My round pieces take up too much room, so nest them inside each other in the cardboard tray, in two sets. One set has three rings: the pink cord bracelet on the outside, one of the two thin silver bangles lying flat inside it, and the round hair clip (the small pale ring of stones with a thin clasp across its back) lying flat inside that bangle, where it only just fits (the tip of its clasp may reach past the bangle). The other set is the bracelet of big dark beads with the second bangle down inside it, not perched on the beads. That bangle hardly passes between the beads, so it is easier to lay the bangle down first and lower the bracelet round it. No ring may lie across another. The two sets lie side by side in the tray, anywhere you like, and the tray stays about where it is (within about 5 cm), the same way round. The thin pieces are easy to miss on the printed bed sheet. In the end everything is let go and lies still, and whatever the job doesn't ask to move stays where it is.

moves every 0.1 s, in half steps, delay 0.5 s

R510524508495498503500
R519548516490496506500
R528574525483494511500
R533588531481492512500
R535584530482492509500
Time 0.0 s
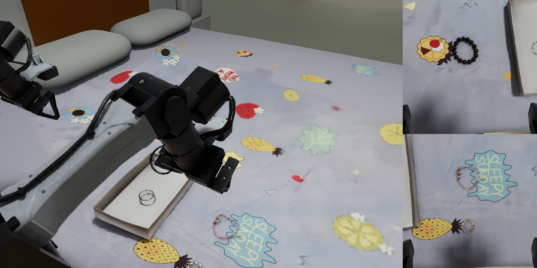C535 R502607361525589539584500447098 L400606427524589538585499448098

R534578528483492506494
R534576528483492506494
R532578529483490506488
R531582528481490507488
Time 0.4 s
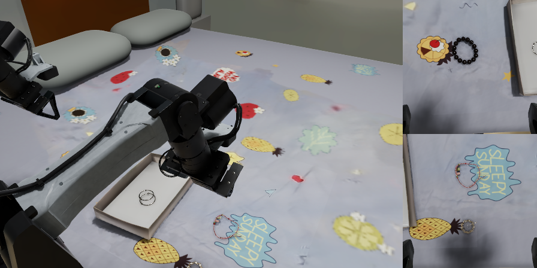C535 R504614364521592535585501447098 L400606427524589538585499448098

R530584529480490510488
R529582527480490510488
R527584528480488510488
R529578527482488509488
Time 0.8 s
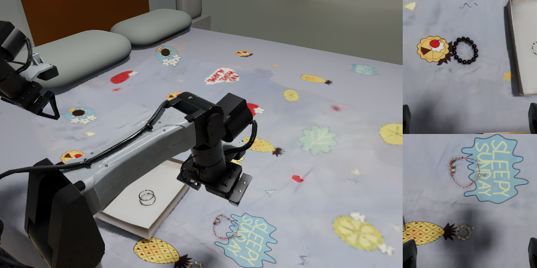C535 R510627368515595527586501449091 L400606427524589538585499448098

R530572529483488506488
R531566530483490506488
R527560528483490506488
R521552522485490507488
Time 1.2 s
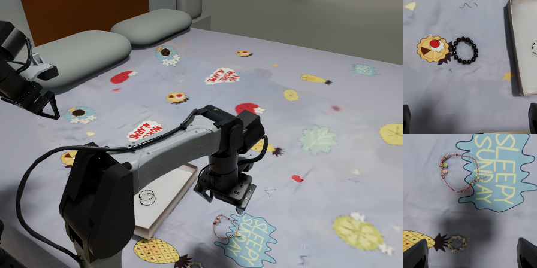C535 R515640373508598517588501452072 L400606427524589538585499448098

R514544515487492506488
R507530507489492505488
R506524506493494504488
R504522507493494504488
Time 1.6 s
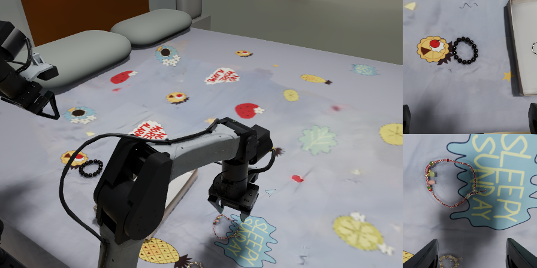C535 R520653377503600509589501455053 L400606427524589538585499448098

R503522505495494503488
R503522505495496503490
R500522504495496503495
R502522503495496503500
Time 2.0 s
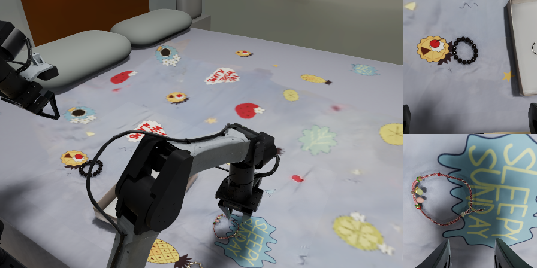C535 R523660380500600504590502457035 L400606427524589538585499448098

R502522503495496503500
R501518502495496503500
R498512501495496503500
R497506499495496503500
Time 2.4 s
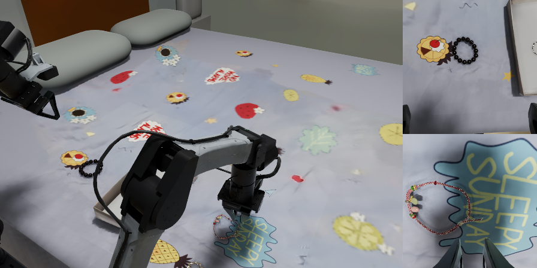C535 R525663382500600504591502458019 L400606427524589538585499448098

R496504498495496503500
R496504498495496503500
R495506496495498503500
R492506495495498503500
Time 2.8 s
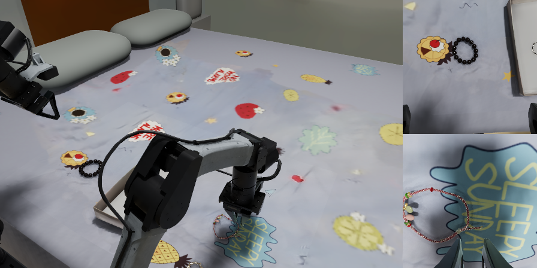C535 R525665382500600503591502458019 L400606427524589538585499448098

R491504494495498503500
R492502495
R495500496
hold
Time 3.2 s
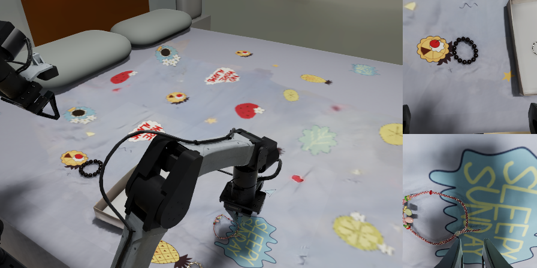C535 R526665383500600504591501459019 L400606427524589538585499448098

hold
hold
hold
hold
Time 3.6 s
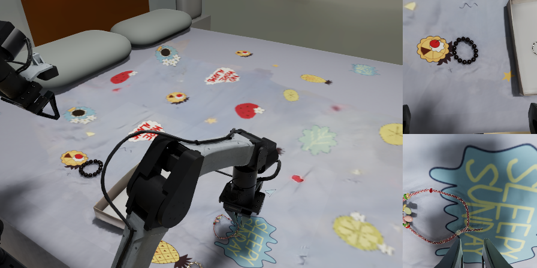C535 R525666382499600502591502460019 L400606427524589538585499448098

R501520509
R503540517500496500500
R503550517
R503552512
R503542508
R502538503
R501528502
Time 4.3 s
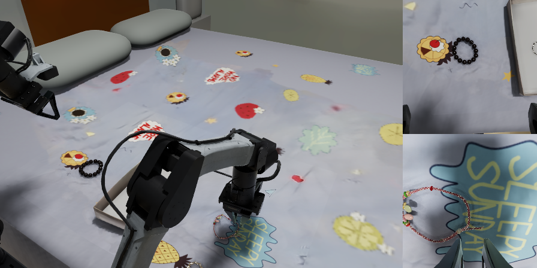C535 R525667382498600501592502460019 L400606427524589538585499448098

R500522500
R499516498
R499514498
R496514498
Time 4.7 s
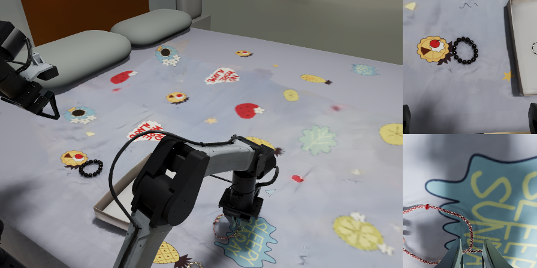C535 R525673384498600501592502461019 L400606427524589538585499448098

R495514496
R496510498498500501494
R499506498500500500494
R501502502500500500491
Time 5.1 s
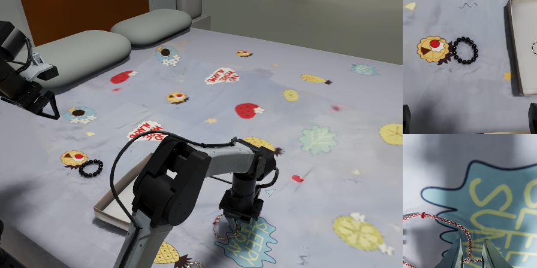C535 R526674385499600501592502461019 L400606427524589538585499448098

R500500500500500500492
R500500500500500500495
hold
hold
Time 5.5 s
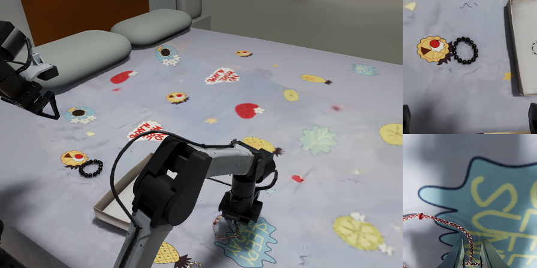C535 R525676384498600501592502461015 L400606427524589538585499448098

hold
hold
R500484500
R500466500
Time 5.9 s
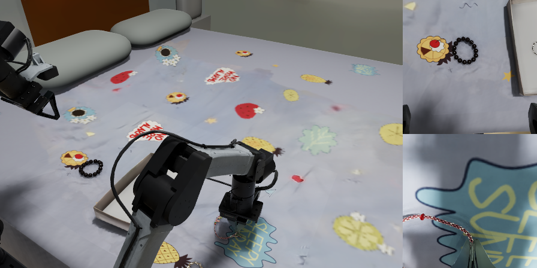C535 R525676384499600501592501461002 L400606427524589538585499448098

R500436500
R501406502
R500418500
R495442496
R489464490
R493466493
R496466498
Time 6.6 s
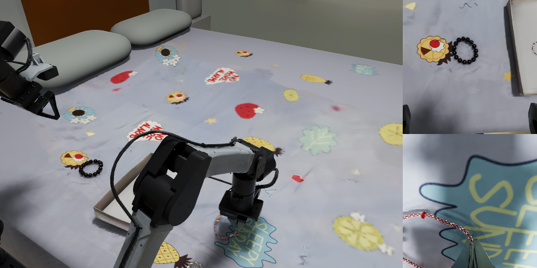C535 R526673384499600500592501461002 L400606427524589538585499448098

R499466498
R501468502505500497500
R503470505505500497500
R503478505505500497500
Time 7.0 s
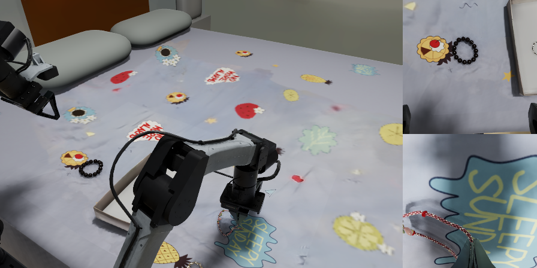C535 R526669384498600499592502461002 L400606427524589538585499448098

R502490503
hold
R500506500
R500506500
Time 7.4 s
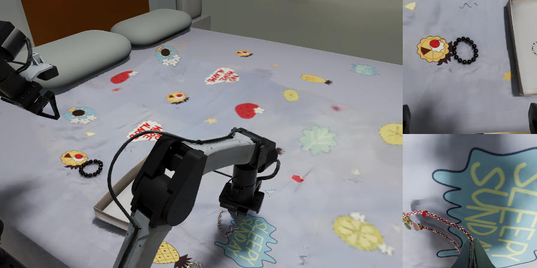C535 R525666384497600499592502461002 L400606427524589538585499448098

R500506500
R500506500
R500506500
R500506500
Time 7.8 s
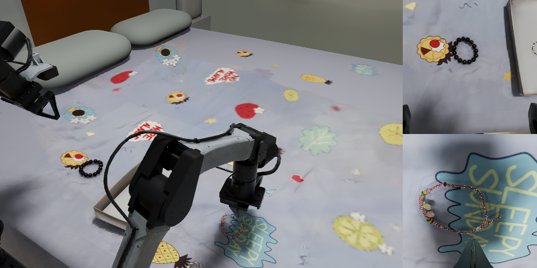C535 R526664384499600501592501461000 L400606427524589538585499448098

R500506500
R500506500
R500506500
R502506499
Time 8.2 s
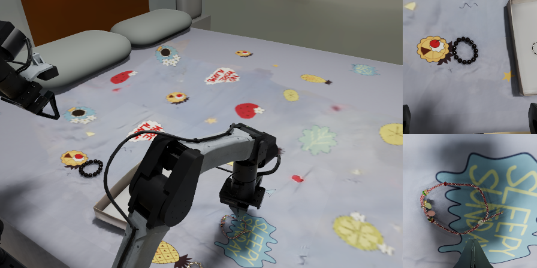C535 R525664384499600501592501461000 L400606427524589538585499448098

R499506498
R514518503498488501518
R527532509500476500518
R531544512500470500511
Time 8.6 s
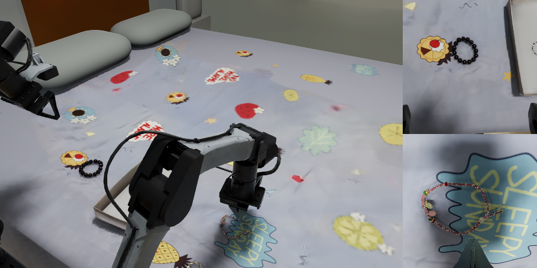C535 R525664384499600501592502462000 L400606427524589538585499448098

R530550510500472500500
R526544507500478500500
R521530508502484499500
R517528508501490497500
R514526508
R510528505
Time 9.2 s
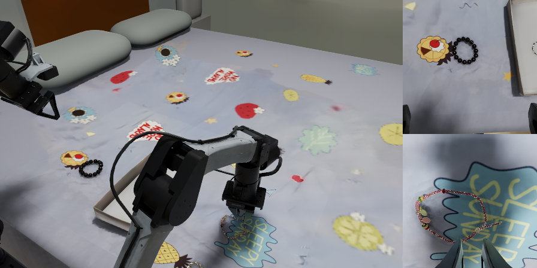C535 R527667385498600501596502471018 L400606427524589538585499448098

R508528502
R504532500
R501538494
R500540493
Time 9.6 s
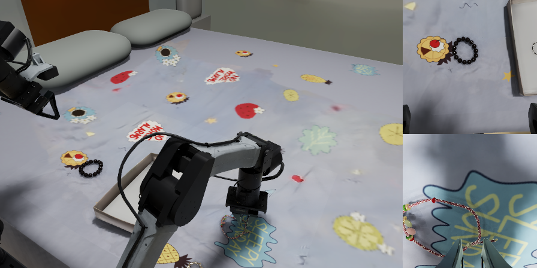C535 R529671386498600501598502479018 L400606427524589538585499448098

R499536494
R501528494
R501522494
R501522494
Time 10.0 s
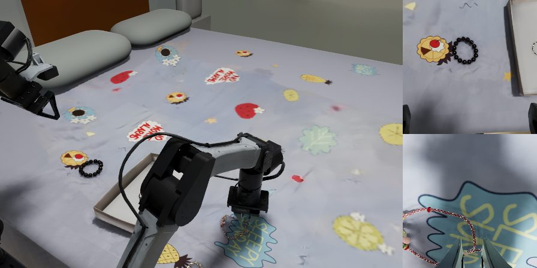C535 R531672387500600503598501480018 L400606427524589538585499448098

R500522493
R500522493
R500520493497500502494
R500512496497500502494
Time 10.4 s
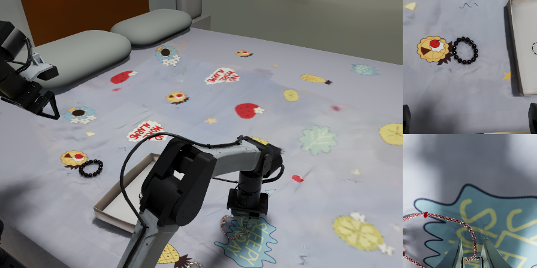C535 R531674387499600502598501480018 L400606427524589538585499448098

R500508496498500501491
R498508497498500501493
R495508496498500504495
R491506496
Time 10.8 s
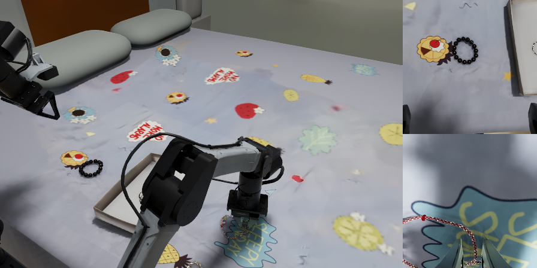C535 R531676387499600502598501480017 L400606427524589538585499448098

R492506495
R492506498
R493506497
R492506495
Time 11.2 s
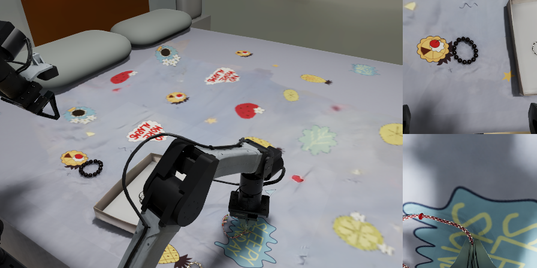C535 R532676387500600502598500479003 L400606427524589538585499448098

R492506495
R493506497
R493506497
R493506497
R493506497
R493506497
R495506496
R495506496
R493506497
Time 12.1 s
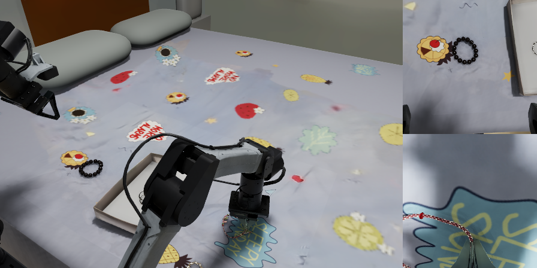C535 R532676387500600501598500479002 L400606427524589538585499448098

R493506497
R493506497
R493506497
R493486497
R494468499
R488446500
R490426504
R492410510505500492500
R492402517509500488500
R494416518510500486500
R504422518512502485500
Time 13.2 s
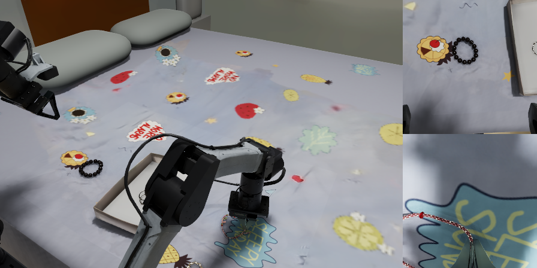C535 R530676386496600499598503479002 L400606427524589538585499448098

R514424519514504482500
R520426521516504481500
R520430521516504481500
R521430522518504479500
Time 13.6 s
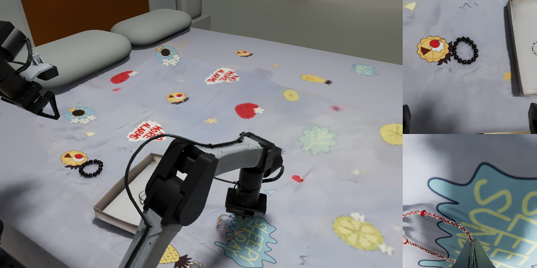C535 R527672384491599495598508480002 L400606427524589538585499448098

R520432521516502481500
R518444517514502484500
R513466513509500488500
R508492505503500493500
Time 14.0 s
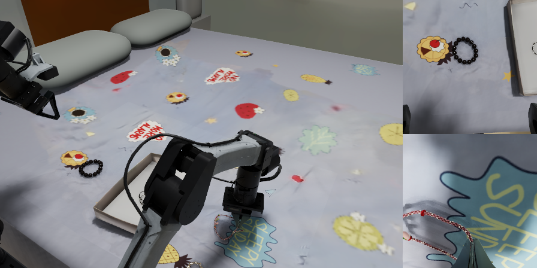C535 R525671384490599493598509480002 L400606427524589538585499448098

R503508501
R501510497
R500510496
R497510495
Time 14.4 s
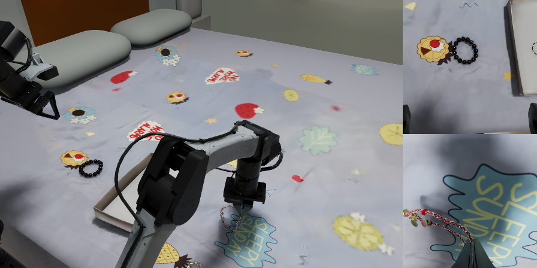C535 R527663387497600500598503479002 L400606427524589538585499448098

R498508497
R499506498
R499504498
hold
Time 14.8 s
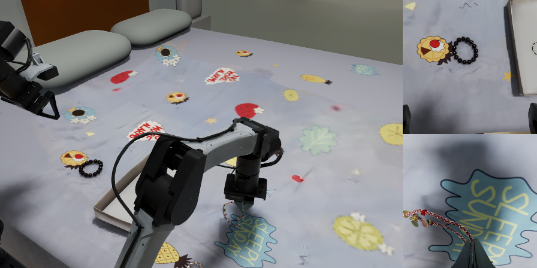C535 R528661387499600502598501479002 L400606427524589538585499448098

hold
hold
hold
R483478503
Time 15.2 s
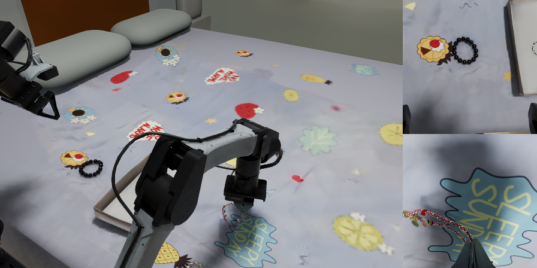C535 R528662387499600501598501479002 L400606427524589538585499448098

R467456504
R440448509498490501500
R422438511500480500500
R416440510502474499500
R412454506497470499500
R412466503496468500500
